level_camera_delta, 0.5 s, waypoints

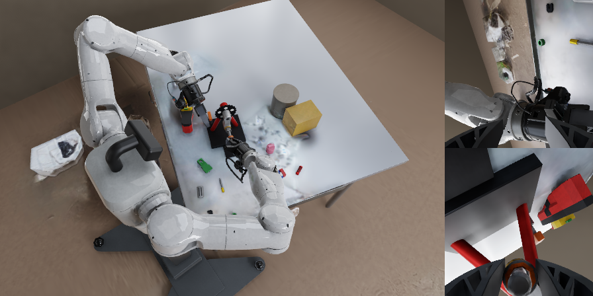R 40 1087 683, -45 41 79, -84 -51 -21, 26. L -60 933 654, 43 50 -76, -3 84 53, 42. Camera 1199, 0 86 51, 100 0 0

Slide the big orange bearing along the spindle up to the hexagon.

R499502506500500500474 L500500500500500500501
